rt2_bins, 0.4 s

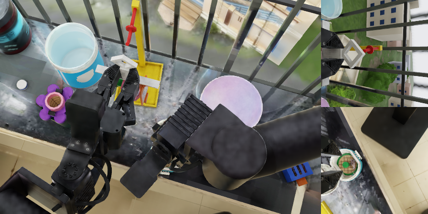R 299 -15 91, 2 5 -100, 81 58 4, 28. L 446 42 252, 81 -44 -38, -48 -88 0, 18. Camera 174 34 891, 28 -6 -96, -21 -98 0

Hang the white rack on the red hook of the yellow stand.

0 129 134 125 119 131 139 186 128 128 128 128 128 128 255
